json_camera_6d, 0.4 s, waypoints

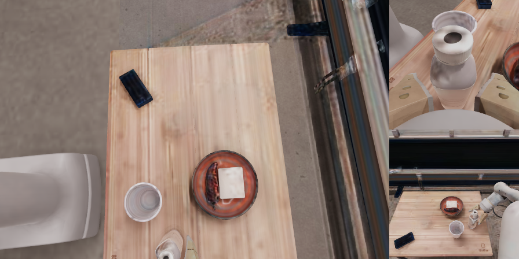R -63 316 625, -42 -48 77, 84 -52 13, 105. Camera 810, 0 -23 -97
{"arm": {"position": [-0.063, 0.316, 0.625], "rotation": [-0.343, -0.701, -0.626, 0.843, -0.524, 0.125], "gripper": 0.105}}

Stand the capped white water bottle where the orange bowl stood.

{"arm": {"position": [-0.064, 0.314, 0.626], "rotation": [-0.347, -0.697, -0.627, 0.840, -0.529, 0.123], "gripper": 0.035}}
